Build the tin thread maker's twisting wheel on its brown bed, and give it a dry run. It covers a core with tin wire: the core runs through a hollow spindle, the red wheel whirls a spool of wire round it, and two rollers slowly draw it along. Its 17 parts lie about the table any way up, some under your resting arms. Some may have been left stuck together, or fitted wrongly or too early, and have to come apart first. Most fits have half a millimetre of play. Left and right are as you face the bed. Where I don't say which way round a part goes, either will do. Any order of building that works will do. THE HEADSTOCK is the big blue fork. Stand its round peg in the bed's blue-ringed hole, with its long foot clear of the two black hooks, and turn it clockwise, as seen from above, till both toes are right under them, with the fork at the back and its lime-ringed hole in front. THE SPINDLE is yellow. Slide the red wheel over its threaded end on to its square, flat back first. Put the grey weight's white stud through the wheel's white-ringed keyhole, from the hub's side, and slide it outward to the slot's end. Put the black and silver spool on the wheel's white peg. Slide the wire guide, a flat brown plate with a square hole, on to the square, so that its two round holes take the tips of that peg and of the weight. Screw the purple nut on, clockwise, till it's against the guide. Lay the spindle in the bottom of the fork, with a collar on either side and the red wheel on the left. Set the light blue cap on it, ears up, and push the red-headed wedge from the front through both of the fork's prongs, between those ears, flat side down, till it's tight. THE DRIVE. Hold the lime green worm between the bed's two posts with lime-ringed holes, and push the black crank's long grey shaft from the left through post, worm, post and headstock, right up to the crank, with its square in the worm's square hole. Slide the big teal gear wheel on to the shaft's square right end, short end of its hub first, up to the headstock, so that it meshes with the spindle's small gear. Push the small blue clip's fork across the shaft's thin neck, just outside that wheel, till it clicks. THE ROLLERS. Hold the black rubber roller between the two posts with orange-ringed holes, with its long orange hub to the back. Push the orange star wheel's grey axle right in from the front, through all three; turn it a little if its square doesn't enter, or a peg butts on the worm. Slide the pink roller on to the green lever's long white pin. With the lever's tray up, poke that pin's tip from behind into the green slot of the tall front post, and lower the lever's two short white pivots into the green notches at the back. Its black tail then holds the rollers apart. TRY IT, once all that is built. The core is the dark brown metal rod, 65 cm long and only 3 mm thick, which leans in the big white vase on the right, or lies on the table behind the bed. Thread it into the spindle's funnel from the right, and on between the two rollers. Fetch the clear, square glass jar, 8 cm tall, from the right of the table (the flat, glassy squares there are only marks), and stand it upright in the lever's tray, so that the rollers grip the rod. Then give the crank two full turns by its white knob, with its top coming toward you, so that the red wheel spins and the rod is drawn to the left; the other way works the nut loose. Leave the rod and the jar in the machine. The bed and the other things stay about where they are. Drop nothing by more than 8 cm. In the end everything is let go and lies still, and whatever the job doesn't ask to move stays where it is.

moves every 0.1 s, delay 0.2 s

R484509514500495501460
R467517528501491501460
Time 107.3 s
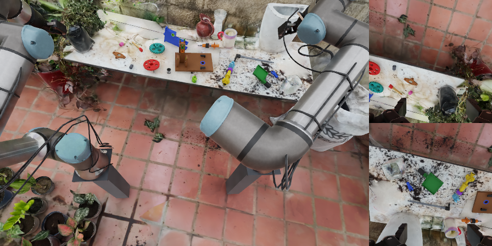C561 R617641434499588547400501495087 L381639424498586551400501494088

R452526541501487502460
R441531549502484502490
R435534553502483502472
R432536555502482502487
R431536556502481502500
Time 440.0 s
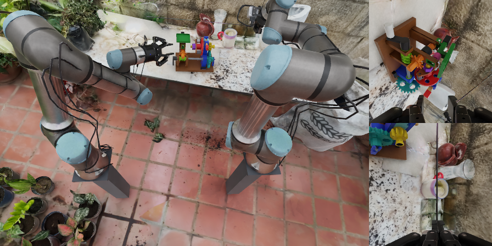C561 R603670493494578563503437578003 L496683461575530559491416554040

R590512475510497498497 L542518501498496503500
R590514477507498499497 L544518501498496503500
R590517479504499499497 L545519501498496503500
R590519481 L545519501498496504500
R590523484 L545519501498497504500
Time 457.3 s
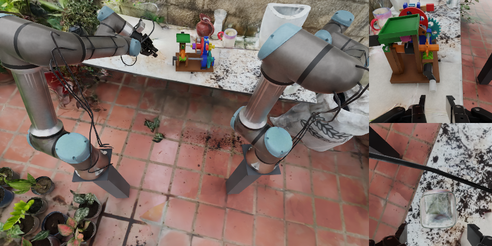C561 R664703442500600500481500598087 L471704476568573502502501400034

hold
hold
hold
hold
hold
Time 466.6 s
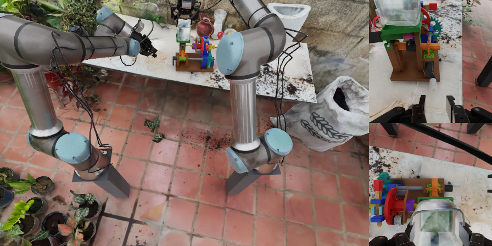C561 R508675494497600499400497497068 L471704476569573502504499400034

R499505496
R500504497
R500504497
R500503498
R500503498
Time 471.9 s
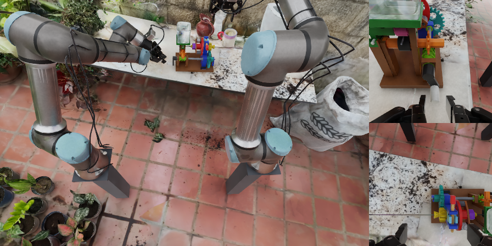C561 R555661485497600499400497497087 L483716477568574502503500400034

hold
hold
R498500500
R498500501
R498500501
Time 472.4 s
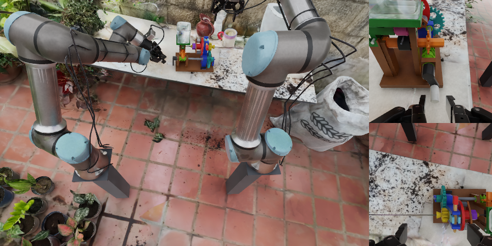C561 R556660485497600499400497497087 L482716477568574502503500400034

R498500501
R498501500
R499502500
R499502500
hold
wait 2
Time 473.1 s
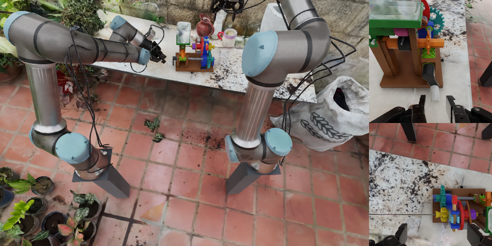C561 R556660485497600499400497497087 L482716477568574502503500400034

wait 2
L505506500
L510512500
L514518500
L518523500499499499500
L519525500
L520525500
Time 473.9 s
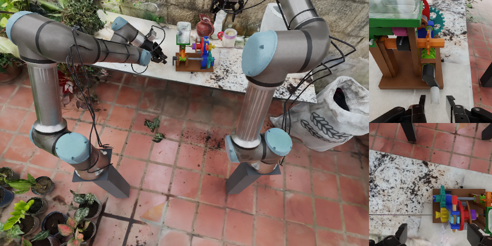C561 R556661485497600499400497497087 L485718477568573502503500400034

L516520499
L511514499
L506509500500500500466
L503505500500500500466
L502504500500500500466
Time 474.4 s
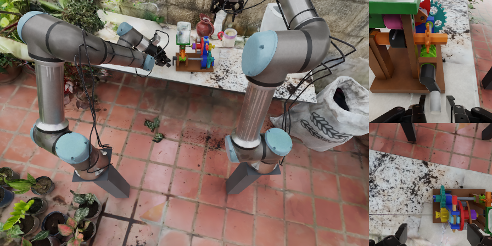C561 R556661485497600499400497497087 L489724477569573502503499400034

L501503500
L500502500500500500483
L500501500500500500483
L500501499500500501483
hold
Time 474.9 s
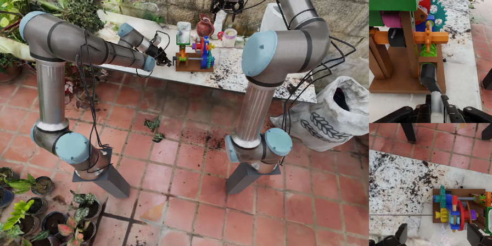C561 R556661485497600499400497497087 L490724477569573502503500400017

hold
hold
hold
hold
hold
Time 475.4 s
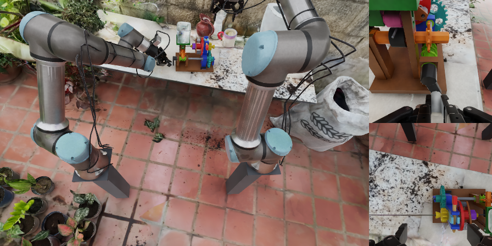C561 R556660485497600499400497497087 L490724477568573503504500400017

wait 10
L500501502
L500502507
L500502511
L500502514
L500501516
L500499516
L500496516
L499494516
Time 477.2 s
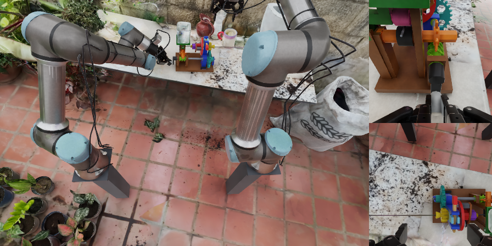C561 R556660485497600499400497497087 L490725481568573503504500400017

L499492515
L499490514
L499488513
L499486512
L499484510
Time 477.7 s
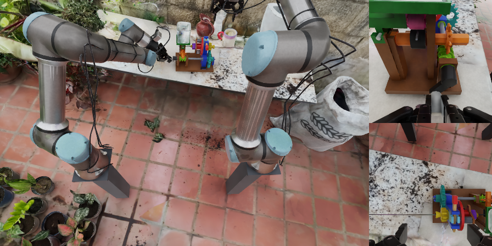C561 R556660485497600499400497497087 L490723485568573502504500400017

L499482508
L499481506
L500479505
L500478502
L501477500
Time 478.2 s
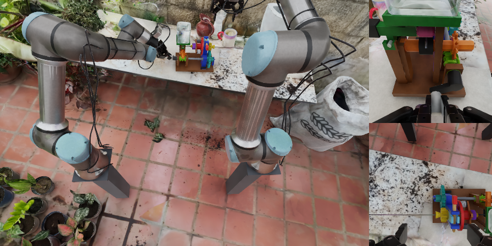C561 R556660485497600499400497497087 L489720488568573502504499400017

L502477497
L504478494
L505480491
L506482489
L506484486
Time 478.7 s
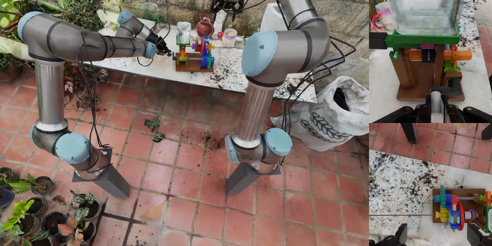C561 R556660485497600499400497497087 L490714488568573503504500400017

L506486484
L505488482
L505491481500500499490
L504494480
L503497479
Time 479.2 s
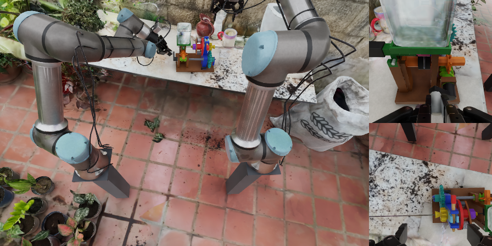C561 R556660485497600499400497497087 L491710484568573503504500400017

L502501478
L502505477
L501509477
L500500500500500500490
L500500500
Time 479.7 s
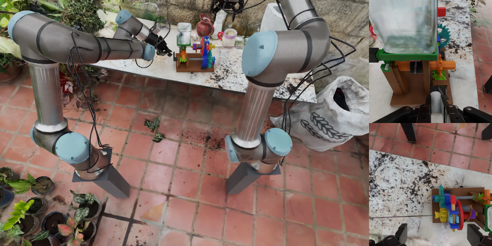C561 R556660485497600499400497497087 L491708480569572505505502400017

L498496504
L495492504
L491489502
L491487507
L493487506
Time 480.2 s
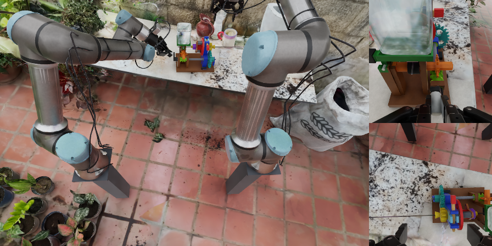C561 R556660485497600499400497497087 L491708480569573504505501400017

L495488506
L496489505
L498490504
L498490503
L498491502
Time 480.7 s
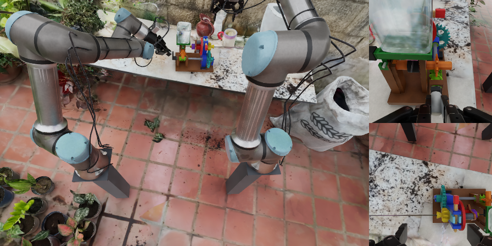C561 R556660485497600499400497497087 L489707481568573503505500400017

L498491502
L499491502
L499491502501500499514
L499491502501500499509
L499491502501500499509
L499491502501500499509
L499494501
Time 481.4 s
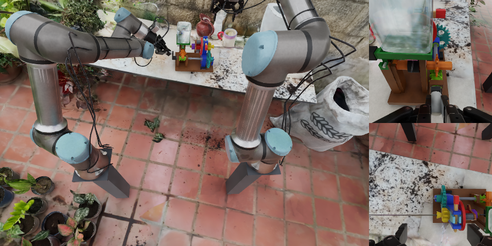C561 R556660485497600499400497497087 L489706481569573504505501400025

L499496500
L499497500
hold
hold
hold
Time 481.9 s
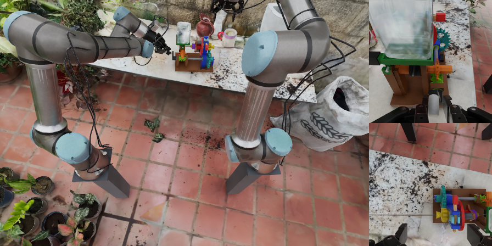C561 R556660485497600499400497497087 L489705481569572504505501400026

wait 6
L501505501
L501509502499501500500
L501512502498502501500
L502515503498502501500
L501512502
L501509502
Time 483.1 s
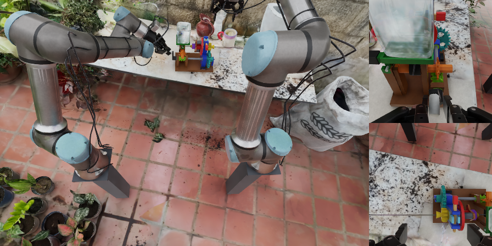C561 R556660485497600499400497497087 L489706482569573503504501400026

L500505501499501500474
L500503501499500500474
L500502500500500500474
hold
L500501500500500500483
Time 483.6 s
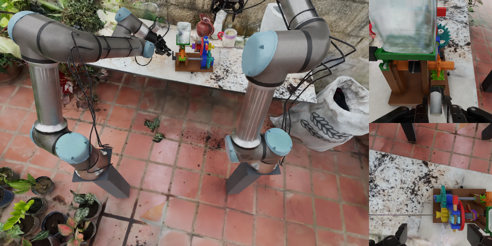C561 R556660485497600499400497497087 L490708482568573502503500400017

L500501500500500500483
L499501500500500500483
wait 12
L500500496
L500499493
L501499489
L501499487
L501501486
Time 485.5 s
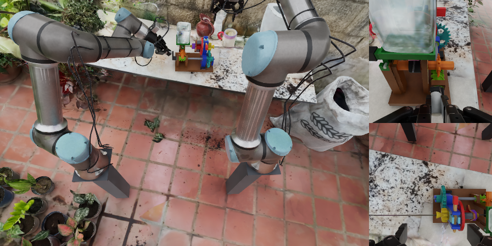C561 R556660485497600499400497497087 L489708481569573502503500400017

L501502485
L501504485
L500505485
L500507486
L500508487
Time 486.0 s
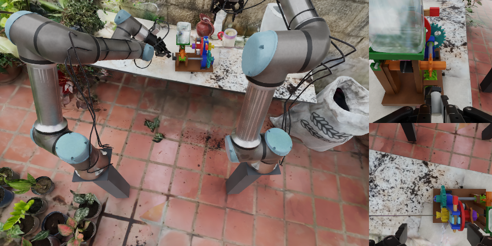C561 R556660485497600499400497497087 L490709477569573502503500400017

L500509489
L499510490
L499510492
L499511493
L500511494
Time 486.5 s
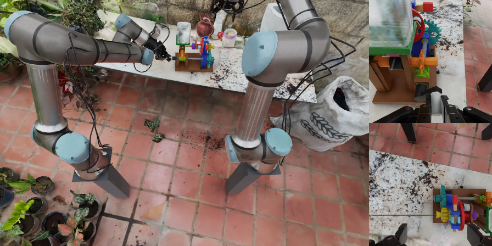C561 R556660485497600499400497497087 L490712473569573501503499400017

L500512495
L500513496
L500513497
L500513499
L500514500
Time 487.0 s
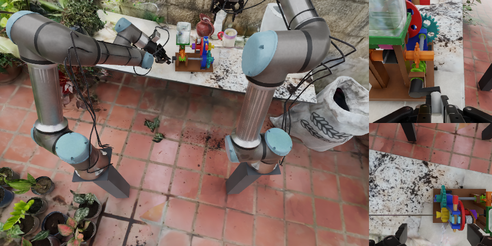C561 R556660485497600499400497497087 L489715472569573502503500400017

L500514502
L500514503
L500513504
L500513505
L500512507
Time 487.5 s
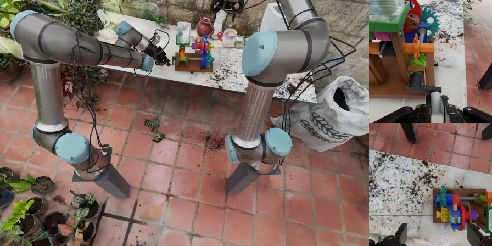C561 R556660485497600499400497497087 L489720472568573502503500400017

L500512508
L500511509
L500510510
L500509512
L500508512
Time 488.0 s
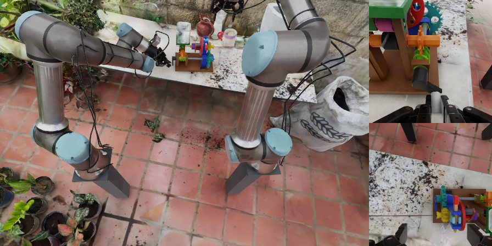C561 R556660485497600499400497497087 L489723475569573502503500400017

L500506513
L500505514
L500504514
L500502515
L500501515
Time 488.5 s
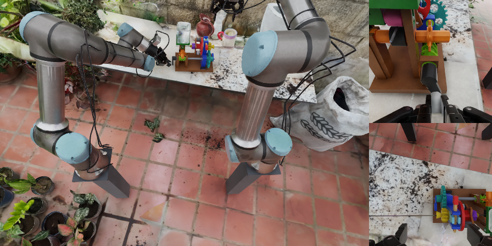C561 R556660485497600499400497497087 L489725478569573502503500400017

L500499515
L500498515
L500496514
L500495514
L500493514
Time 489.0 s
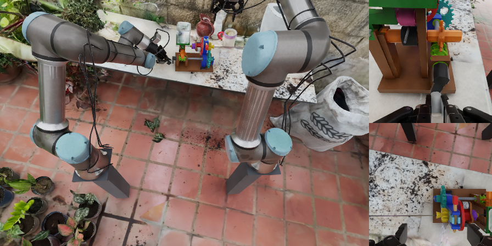C561 R556660485497600499400497497087 L489725483569573502503500400017

L500492513
L500490512
L500489511
L500488510
L500486509
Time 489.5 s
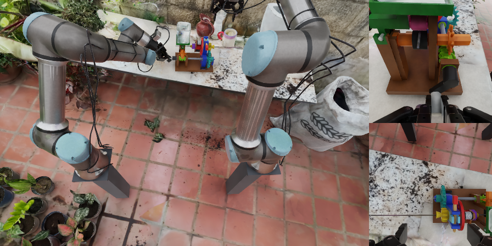C561 R556660485497600499400497497087 L489723486569573501503499400017

L500485508
L500483507
L500482506
L501484504
L501487503
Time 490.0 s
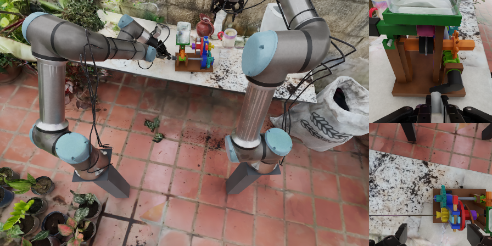C561 R556660485497600499400497497087 L489720488568573501503499400017

L501490502
L501492501
L501494501
L501495501
L501496501
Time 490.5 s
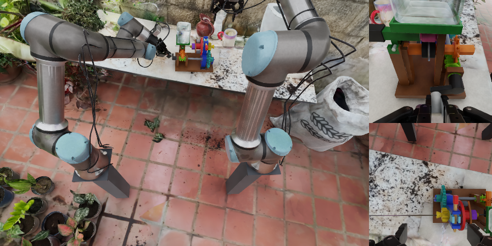C561 R556660485497600499400497497087 L489718489568573501503499400017

L501496501
L501496501
L501497500
L501498500
hold
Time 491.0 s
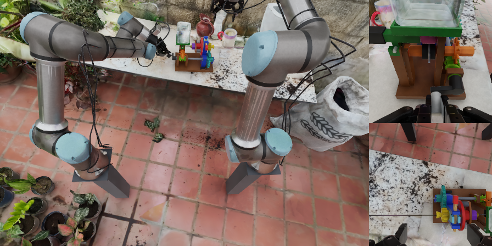C561 R556660485497600499400497497087 L489717489568573502503499400017

hold
hold
hold
hold
hold
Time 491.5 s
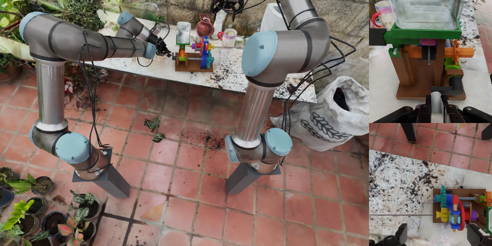C561 R556660485497600499400497497087 L489717489569573502503500400017

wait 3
L500496500
L500492500
L500487500
L501483499
L501483498
L501484496
L501485495
L501486493
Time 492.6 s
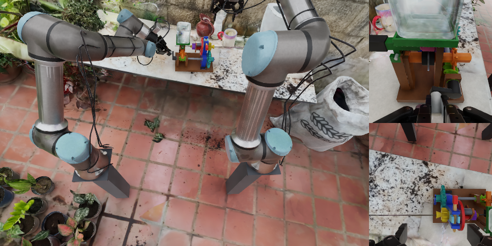C561 R556660485497600499400497497087 L490713488569573502503499400017

L500487492
L500487491
L500488490
L500489489
L500491488
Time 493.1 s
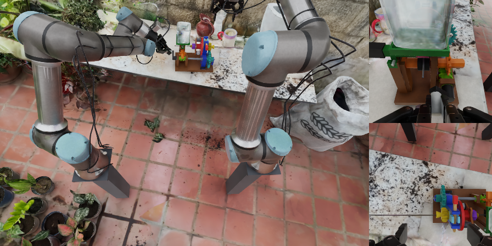C561 R556660485497600499400497497087 L490710486568573501503499400017

L500492487
L500493487
L500495487
L500496486
L501497486
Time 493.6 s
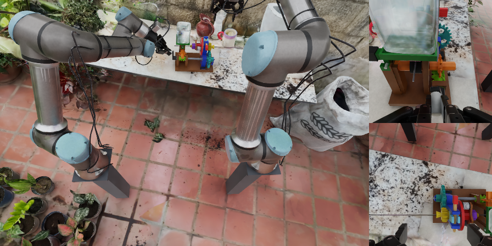C561 R556660485497600499400497497087 L490708482568573501503499400017

L501499486
L501500486
L500502487
L500503487
L500504488
